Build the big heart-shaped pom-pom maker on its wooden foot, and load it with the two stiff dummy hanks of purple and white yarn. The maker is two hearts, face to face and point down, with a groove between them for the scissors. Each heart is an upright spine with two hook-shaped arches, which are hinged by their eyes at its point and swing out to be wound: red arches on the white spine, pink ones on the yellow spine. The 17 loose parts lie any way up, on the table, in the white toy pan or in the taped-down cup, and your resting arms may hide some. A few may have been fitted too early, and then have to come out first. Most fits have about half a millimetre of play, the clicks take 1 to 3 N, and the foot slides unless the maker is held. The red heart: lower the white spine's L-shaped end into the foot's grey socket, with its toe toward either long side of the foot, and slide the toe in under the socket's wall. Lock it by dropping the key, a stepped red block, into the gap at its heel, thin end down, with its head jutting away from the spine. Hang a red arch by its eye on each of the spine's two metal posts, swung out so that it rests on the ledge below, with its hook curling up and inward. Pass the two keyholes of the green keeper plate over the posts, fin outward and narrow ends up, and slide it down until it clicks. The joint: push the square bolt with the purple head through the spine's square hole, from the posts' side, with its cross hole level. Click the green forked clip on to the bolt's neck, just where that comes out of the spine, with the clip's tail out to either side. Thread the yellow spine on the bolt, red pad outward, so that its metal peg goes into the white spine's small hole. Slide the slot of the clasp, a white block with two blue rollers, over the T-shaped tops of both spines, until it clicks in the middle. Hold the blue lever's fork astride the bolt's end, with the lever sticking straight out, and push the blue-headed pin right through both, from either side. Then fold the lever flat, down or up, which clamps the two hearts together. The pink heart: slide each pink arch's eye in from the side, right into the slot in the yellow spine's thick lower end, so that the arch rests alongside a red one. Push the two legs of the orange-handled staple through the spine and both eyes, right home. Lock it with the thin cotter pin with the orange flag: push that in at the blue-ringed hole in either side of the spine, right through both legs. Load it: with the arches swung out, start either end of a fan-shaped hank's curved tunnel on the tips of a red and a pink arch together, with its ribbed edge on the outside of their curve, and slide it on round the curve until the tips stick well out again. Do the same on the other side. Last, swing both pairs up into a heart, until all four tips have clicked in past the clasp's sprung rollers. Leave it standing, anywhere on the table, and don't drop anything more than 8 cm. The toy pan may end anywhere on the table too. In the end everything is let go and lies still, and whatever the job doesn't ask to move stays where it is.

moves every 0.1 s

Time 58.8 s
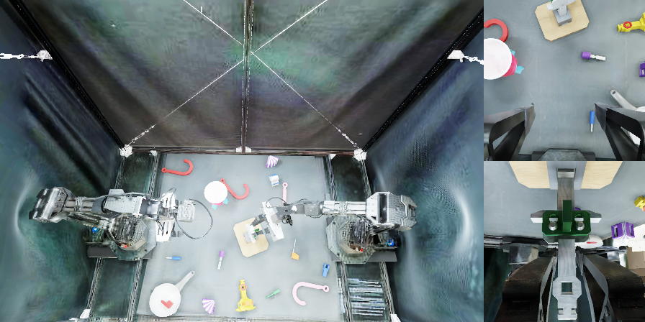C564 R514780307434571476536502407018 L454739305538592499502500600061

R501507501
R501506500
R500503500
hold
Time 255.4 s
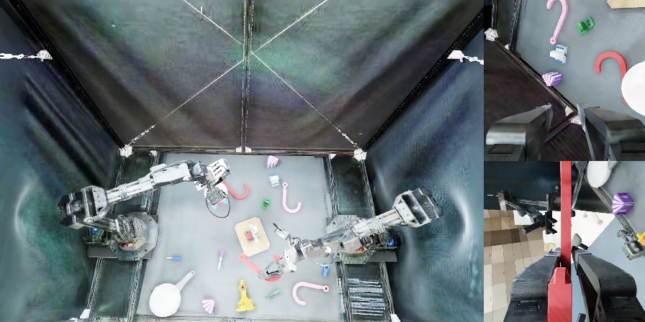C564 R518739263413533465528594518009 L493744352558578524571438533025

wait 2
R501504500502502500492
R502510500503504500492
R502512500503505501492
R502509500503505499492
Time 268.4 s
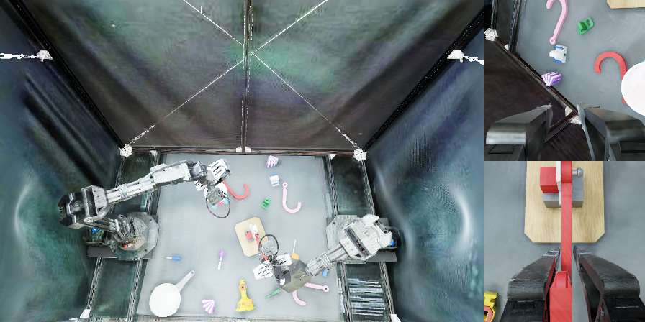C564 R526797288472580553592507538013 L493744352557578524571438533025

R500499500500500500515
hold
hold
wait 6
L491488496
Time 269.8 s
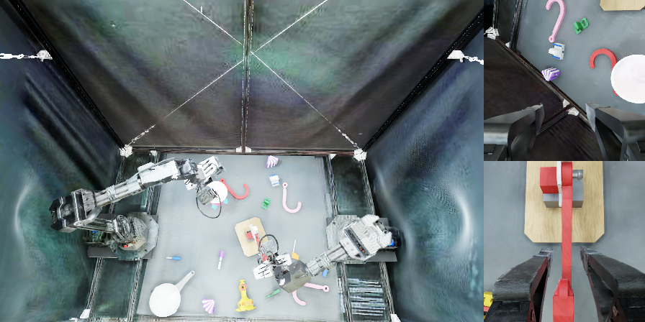C564 R526797288472580554592507538027 L484733349556580524572440534043

L460453492495495506500
L456467494490495511500
L455483499487495513500
L463501502485498514500
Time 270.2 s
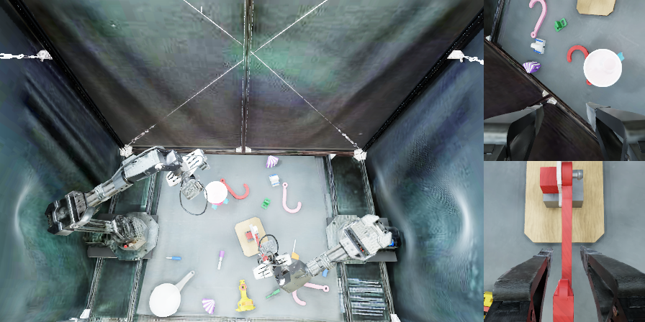C564 R526797288472580554592507538027 L470723346544588516577454545044

L472513502483500513500
L482524504481502512500
L488530506480503510500
L494533508479504507500
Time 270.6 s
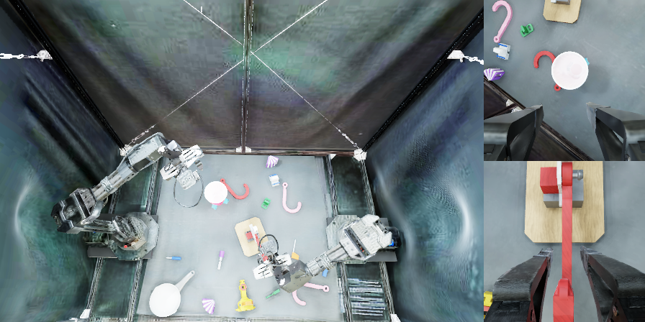C564 R526797288472580553592507538027 L463731348532594494582475551044

L497535509478504505500
L500538511477504503500
L502540512477503501500
L505540514478502498500
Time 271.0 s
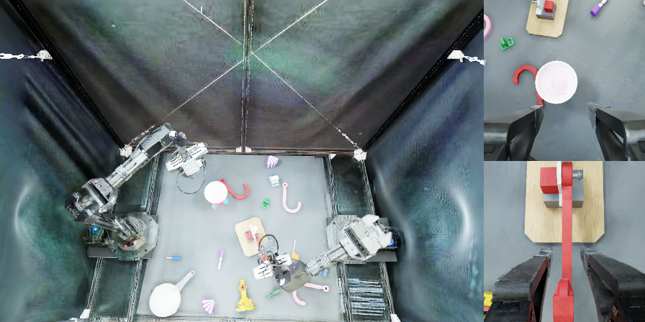C564 R526797288472580553592507538027 L464743352530590469585490552044

L506539515478501496500
L504528511484500497500
L505527512485499496500
L508530514485499494500
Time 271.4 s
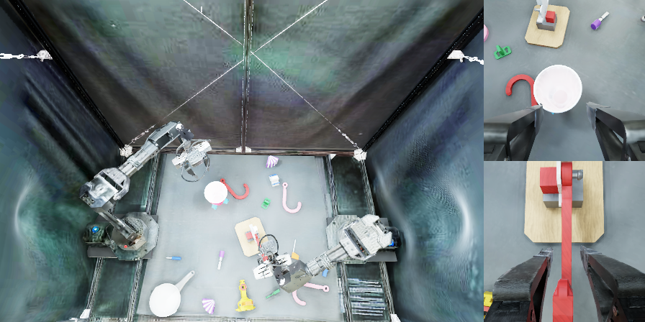C564 R526797288472580553592507538027 L466752356533582454585496553044

L507530514486499494500
L507531515487498494500
L509532515487498493500
L510535516487497493500
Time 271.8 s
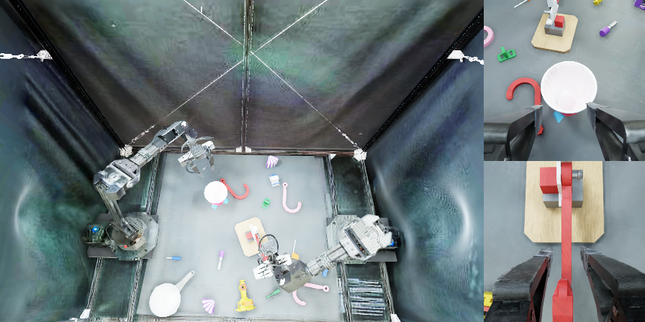C564 R526797288472580553592507538027 L471765363541570441583498556044

L505522510491497495500
L505522509493497496500
L508526510493498495500
L510533513491498495500
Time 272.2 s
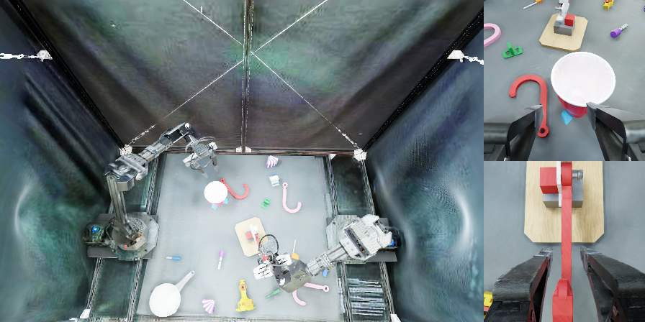C564 R526797288472580553592507538027 L473774366546563438581499559044

L506521510494498496500
L507520509495498496500
L511525509496498495500
L512530511496498495500
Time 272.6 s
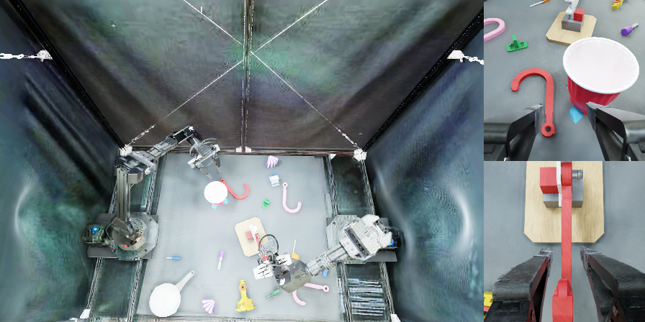C564 R526797288472580553592507538027 L477786370550556434579501561044

L508520508497499496500
L507516506498499497500
L506514506499499497500
L507515504498500497500
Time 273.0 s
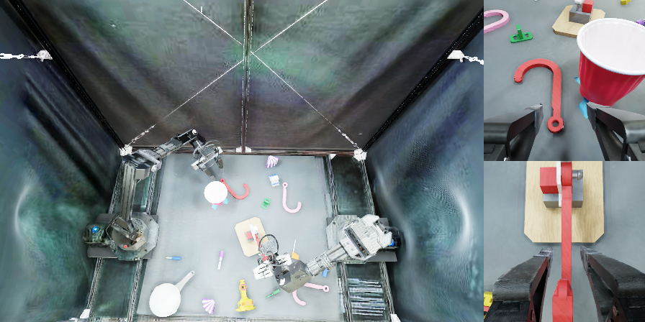C564 R526797288472580553592507538027 L480794372552553433578502562044

L506511503499500497500
L505508502
L505505501
L505503500499501497500
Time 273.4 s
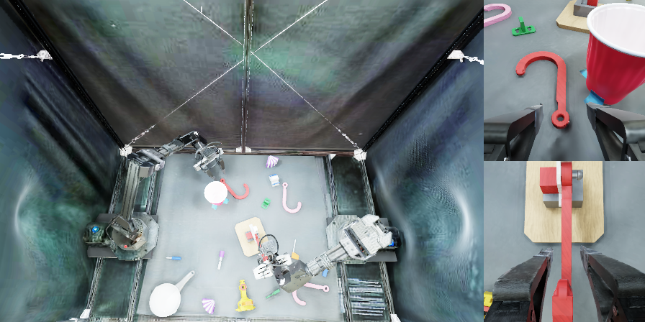C564 R526797288472580553592507538027 L481799373553552433578502563044

L505503500
L504501498
L504500498
L505501498
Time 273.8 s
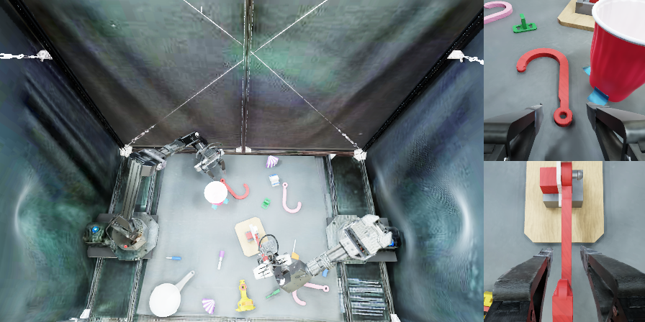C564 R526797288472580553592507538027 L482802373553551433577502563044

L504500498
L503498498
L502495498
L502495498
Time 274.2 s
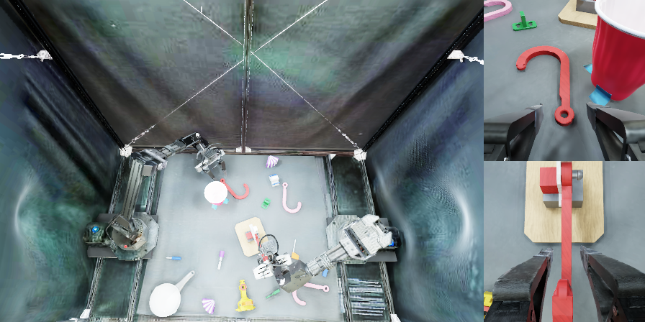C564 R526797288472580553592507538027 L482803373553551433577502563044

L502495498
L503494498
L502494497
L502494497
L502494497
L502494497
L502494498
L501495498
L501496499
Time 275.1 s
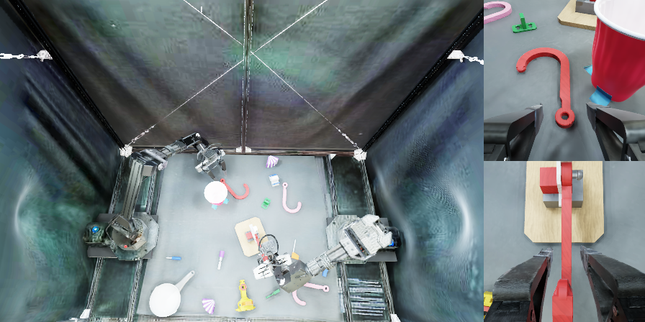C564 R526797288472580553592507538027 L483802373553551432578501563044

L501496499
L501496499
L501495500
L500496499
L500497499
L501496499
L501496499
L500496500
L501495500
L500496500
L505501492
L509507486
L512511479
L510511479
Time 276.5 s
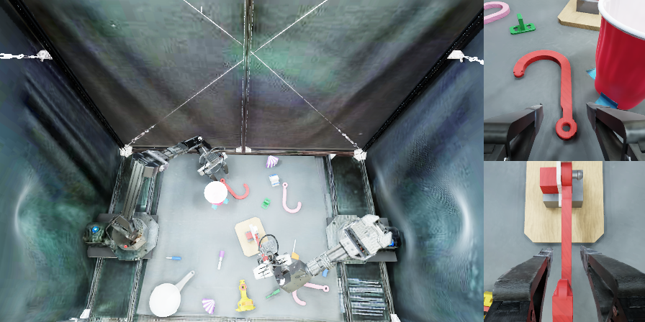C564 R526797288472580554592507538027 L486805369554551433578500562044

L508510484
L506508487
L504508489
L503506489
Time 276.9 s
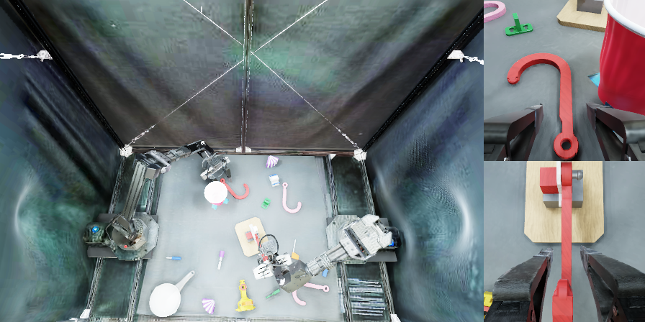C564 R526797288472580554592507538027 L489807365554551433578499562044

L503507490
L503506491
L503506491
L502506491
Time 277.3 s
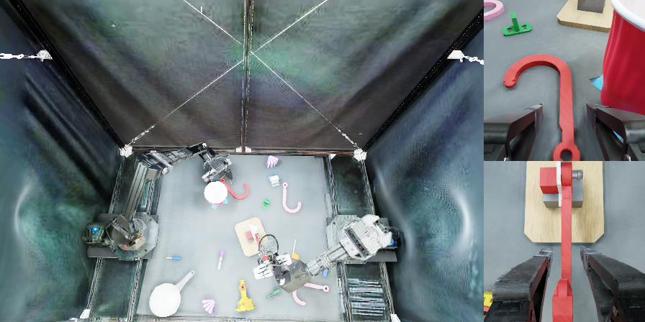C564 R526797288472580554592507538027 L491809363554551433578499562044

L500504493
L498503495
L498501496
L498502496
L498501497
L498501497
L498501497
L498501497
L498501497
L498501497
L498501497
L498501497
L498501497
L497504496
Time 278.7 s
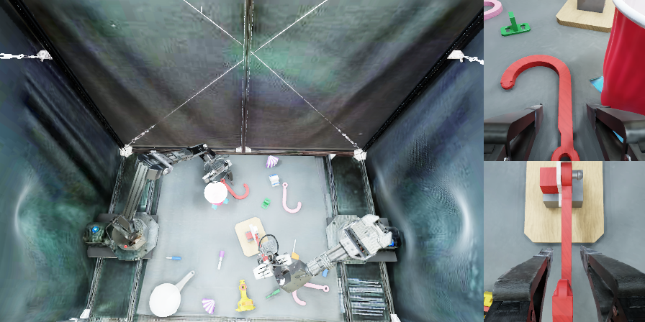C564 R526797288472580554592507538027 L491809362554551433578500562044

L496506496
L496506497
L496505497
L496505497
